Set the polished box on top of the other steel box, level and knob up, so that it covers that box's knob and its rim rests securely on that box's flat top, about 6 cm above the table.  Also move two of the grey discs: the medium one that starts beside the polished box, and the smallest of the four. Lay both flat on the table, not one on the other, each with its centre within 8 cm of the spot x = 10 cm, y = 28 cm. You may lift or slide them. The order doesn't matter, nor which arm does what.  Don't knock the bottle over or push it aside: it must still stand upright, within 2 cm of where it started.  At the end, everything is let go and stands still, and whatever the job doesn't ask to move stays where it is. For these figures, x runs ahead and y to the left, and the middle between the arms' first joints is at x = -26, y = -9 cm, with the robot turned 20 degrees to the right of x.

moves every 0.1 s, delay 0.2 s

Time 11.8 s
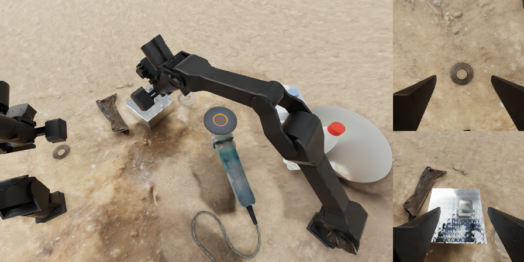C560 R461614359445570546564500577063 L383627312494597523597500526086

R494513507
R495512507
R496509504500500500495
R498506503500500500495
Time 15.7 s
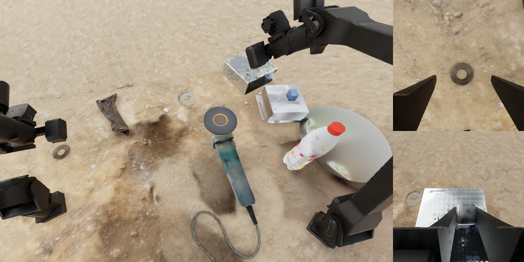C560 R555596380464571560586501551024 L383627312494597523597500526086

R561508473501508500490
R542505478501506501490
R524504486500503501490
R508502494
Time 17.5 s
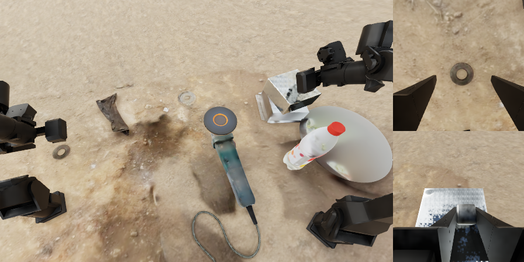C560 R589607366471569566592502538023 L383627312494597523597500526086

R500504500
R500505500
R500505500
R500505500
R500507500
R500508499
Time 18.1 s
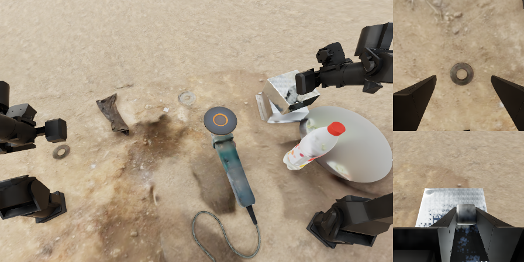C560 R589608366471569566592502538023 L383627312494597523597500526086

R500508499
R500500500500500500490
R500500500
R500502500
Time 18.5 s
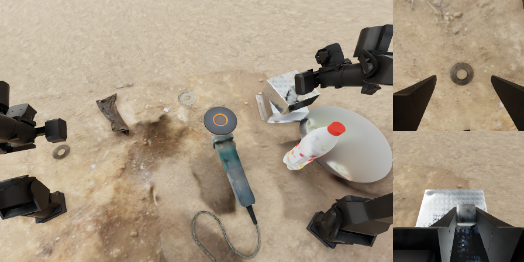C560 R589608366471568567592501539023 L383627312494597523597500526086

R500503499
R501503499499500500526
R501502500499500500526
R500502500500500500525
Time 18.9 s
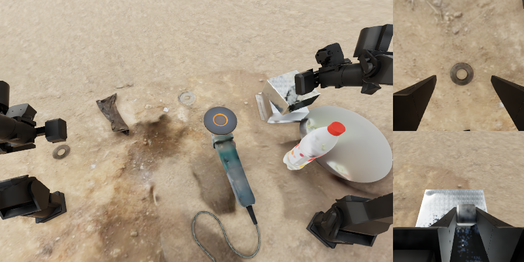C560 R589608366471568567592501539024 L383627312494597523597500526086

R500502499
R500503499
hold
hold
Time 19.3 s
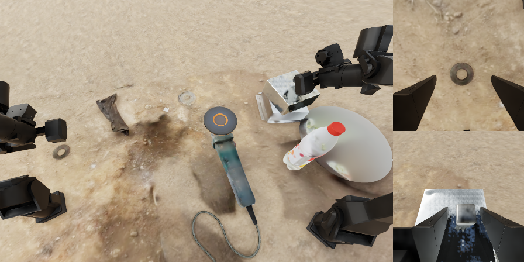C560 R589608366471568567592501539049 L383627312494597523597500526086

hold
R500481500500500500536
R500462500500500500536
R500452500500500500523
R500452500
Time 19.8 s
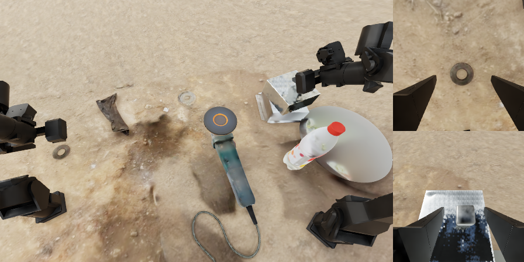C560 R589604366471568567592501539073 L383627312494597523597500526086

R500472500
R500490500
hold
hold
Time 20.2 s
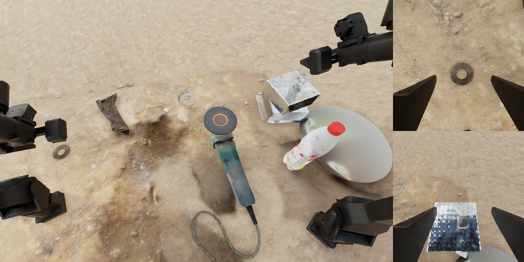C560 R589589366471568567592501539086 L383627312494597523597500526086

hold
L501499502
L502495508500502500500
L504491516500504500500
L507487524501507500500
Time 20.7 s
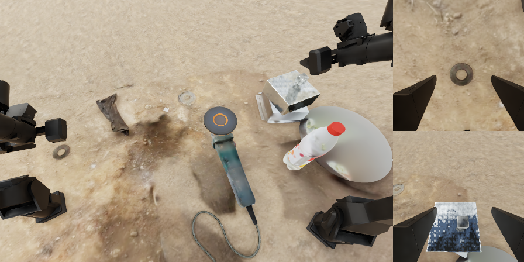C560 R589590366471568567592501539086 L384626313494597523597500525086

L511484531501509500500
L515482539501511500500
L520481546501512500500
L527483551501513500500
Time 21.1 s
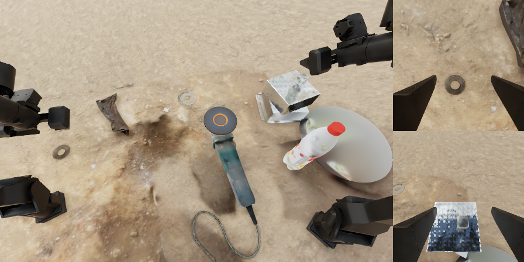C560 R589590366471568567592501539086 L387621324496597525599500516086

L535485555501514500500
L543488557502515500500
L551492557502516500500
L559497555501517500500
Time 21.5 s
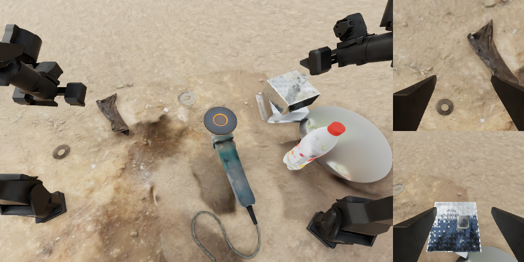C560 R589590366471568567592501539086 L398615345501596526600500496086

L567502552501517500500
L574508545502517500500
L578512538502517499500
L580517530501516499500
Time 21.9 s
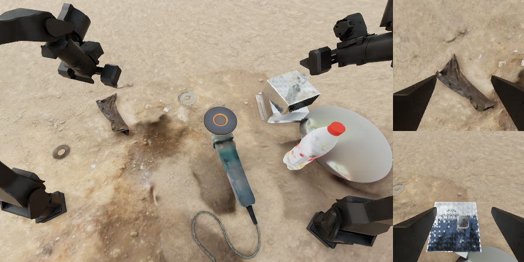C560 R589590366471568567592501539086 L423615366507596527596500473086

L581521522501516499500
L580524513501515499500
L576526505501514500500
L570526499501513500500
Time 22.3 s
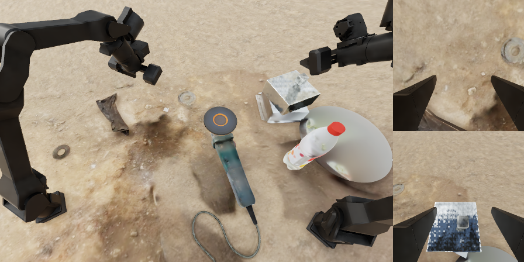C560 R589590366471568567592501539086 L455623377514595527588500453086

L560525494501511500500
L550522492501509499500
L540519491501507499500
L530515492500506500500
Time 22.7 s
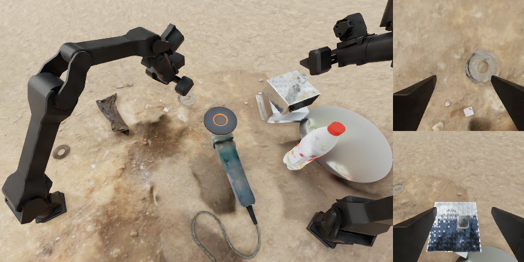C560 R589590366471568567592501539086 L481633376520595525578500438086

L517509495500504500500
L506503499
L500502500
hold
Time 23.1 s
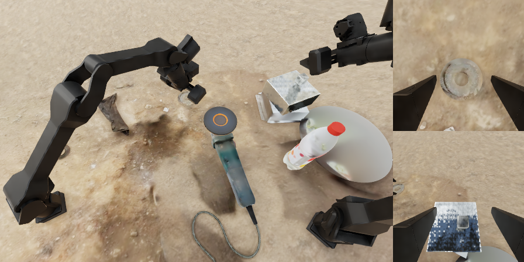C560 R589590366471568567592501539086 L491638373522595524574500433086

L499502499
hold
hold
hold
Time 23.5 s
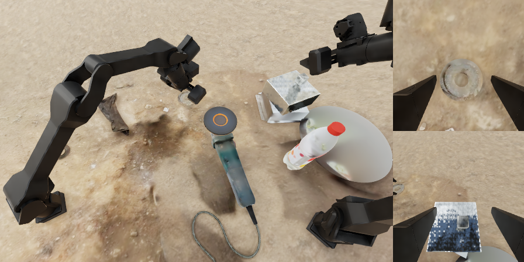C560 R589590366471568567592501539086 L491638373522595524574500433086

hold
L500502501
L499503502
L498503503
L499503501
L499503500
L500504500
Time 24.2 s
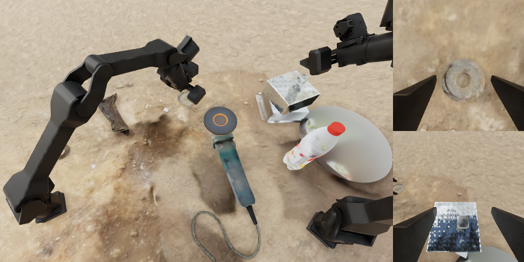C560 R589590366471568567592501539086 L491639374522595524574500433086

L500505500
L500505500
L500506500
L500506500
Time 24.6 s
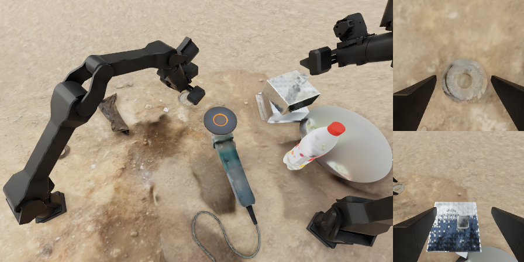C560 R589590366471568567592501539086 L491640374522595524574500433086

L500505500
L500500500
hold
hold
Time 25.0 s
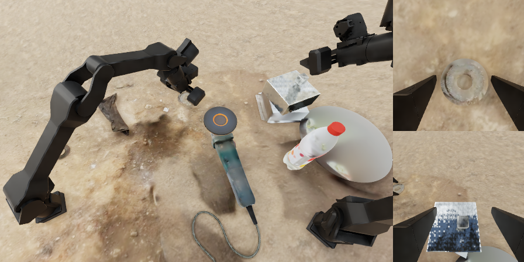C560 R589590366471568567592501539086 L491641374522594524574500433086

hold
L500503500500500500481
L500503500500500500481
L500503499500500500493
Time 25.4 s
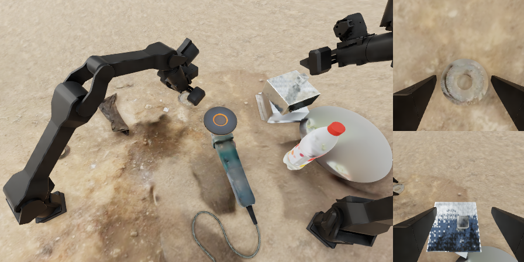C560 R589590366471568567592501539086 L491641374522595524574500433080

L501502499500500500495
L499490498500500500495
L498477496500500500495
L498469496500500500505
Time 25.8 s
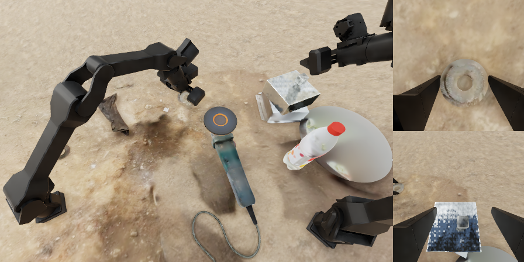C560 R589590366471568567592501539086 L490641374522594525574501433073

L498467497
L498481499
L499493500
hold
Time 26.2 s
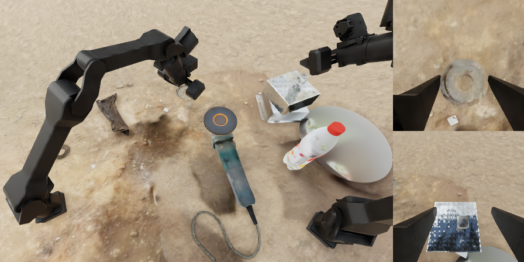C560 R589590366471568567592501539086 L490631373522595524574500433073

hold
L497499501
L490498505500498500500
L479497509500496500500
L468495512500493500500
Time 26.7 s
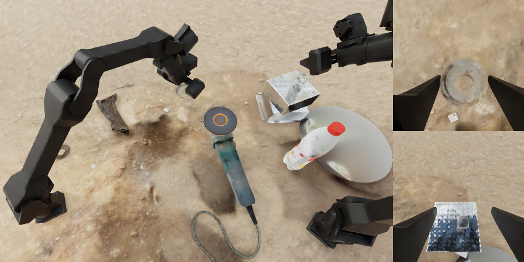C560 R589590366471568567592501539086 L489630373521595524574500433073

L458494514500491500500
L448494514500489500500
L439494513500488500500
L433494509500487499500
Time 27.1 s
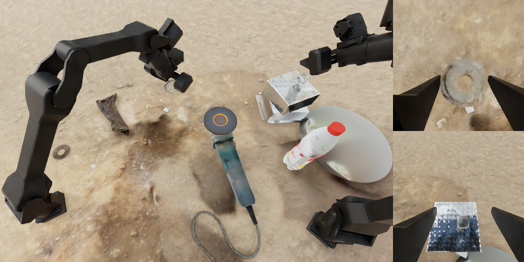C560 R589590366471568567592501539086 L476628378519595526580500440073

L427495504500485500500
L423497498500484500500
L421499491500484500500
L421501483500483500500
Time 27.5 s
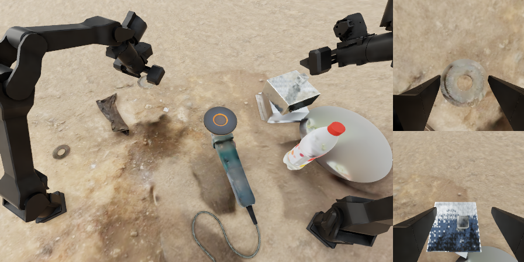C560 R589590366471568567592501539086 L448625381514595530590500457073

L422504475499483500500
L427506468500483500500
L432509463500483500500
L437510458500483500500
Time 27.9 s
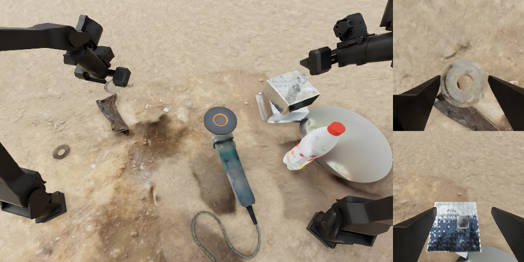C560 R589590366471568567592501539086 L417625374507595532598500479073

L444512455500484500500
L452514453500485500500
L460514454500486500500
L467514457500487500500
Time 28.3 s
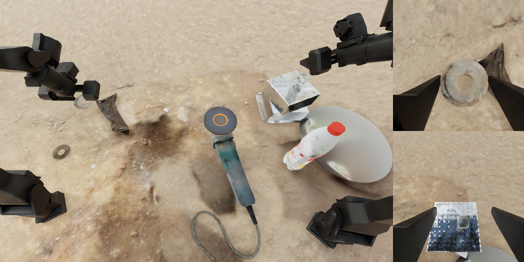C560 R589590366471568567592501539086 L393629357499594533600500502073

L475514461500488500500
L481514465500490500500
L486511471500492500500
L490508479500494500500
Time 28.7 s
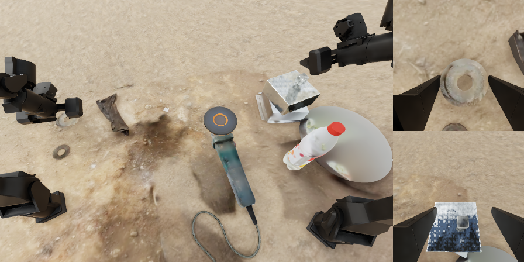C560 R589590366471568567592501539086 L381634340494594532598500519073

L495505488500497500500
L498502495
hold
hold
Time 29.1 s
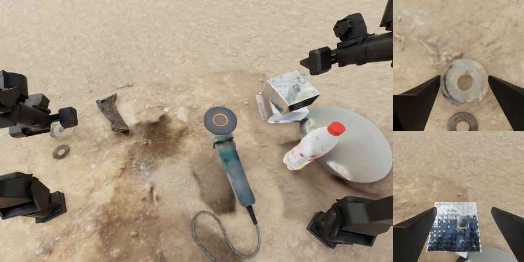C560 R589590366471568567592501539086 L378637333491594532597500526073

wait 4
L500501501
L500504500
L500505500
L500505500
L500505499
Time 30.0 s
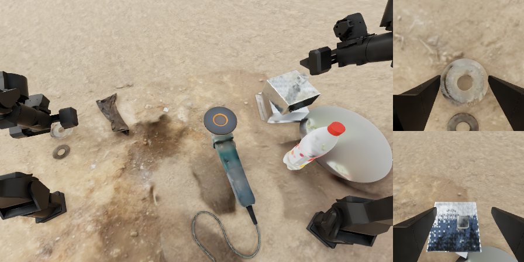C560 R589590366471568567592501539086 L378638333491594532597500526073

L500505499
L500505500
L500506500
L500500500
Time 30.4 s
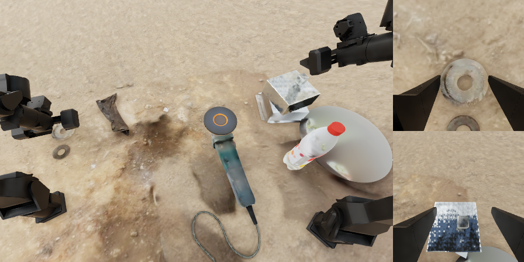C560 R589590366471568567592501539086 L378639333491594532597500526073

L500500500
L500500501
hold
L500498500
L500497500
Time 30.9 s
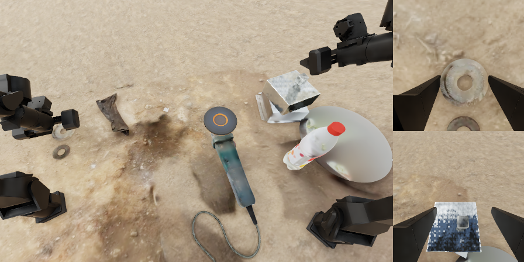C560 R589590366471568567592501539086 L378640333491594532597500526073

L500498501501500500514
L500499501501500500514
L500499501500500500510
L500500500
hold
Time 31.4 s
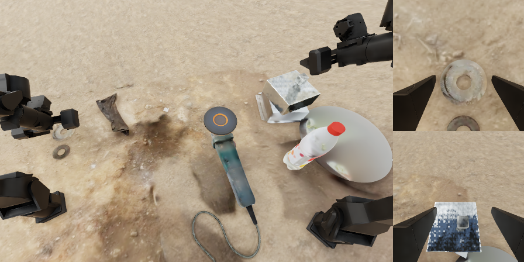C560 R589590366471568567592501539086 L378639333491594532597500526087

hold
hold
L500482500
L500463500
L500452501
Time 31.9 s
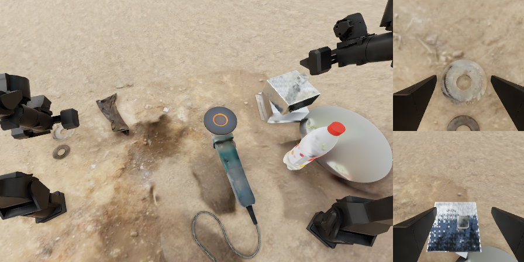C560 R589590366471568567592501539086 L378638333491594532597500526086

L500452500
L499471500
L499490500
hold
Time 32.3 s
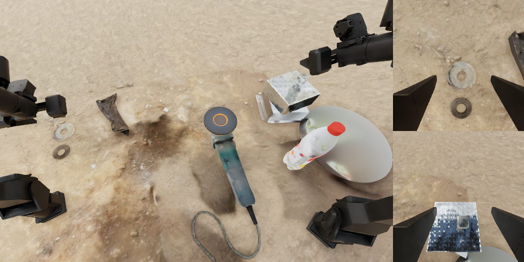C560 R589590366471568567592501539086 L378621333491594532597500526086

hold
hold
hold
hold
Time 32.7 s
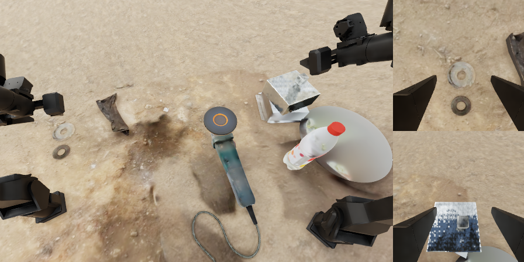C560 R589590366471568567592501539086 L378620333491594532597500526086

hold
hold
hold
hold
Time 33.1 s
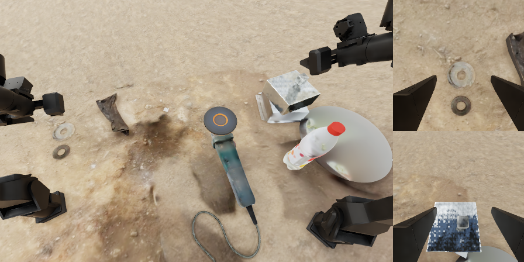C560 R589590366471568567592501539086 L378620333491594532597500526086

hold
hold
hold
hold
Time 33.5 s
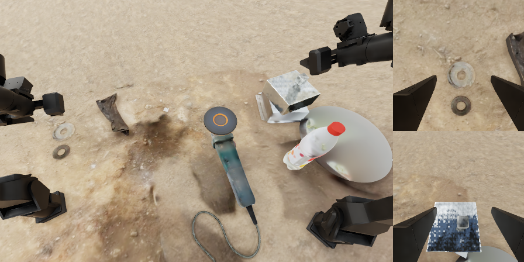C560 R589590366471568567592501539086 L378620333491594532597500526086

hold
hold
hold
hold
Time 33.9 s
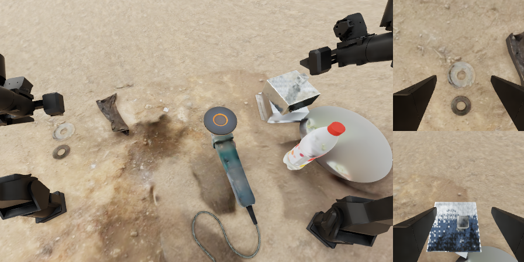C560 R589590366471568567592501539086 L378620333491594532597500526086

done
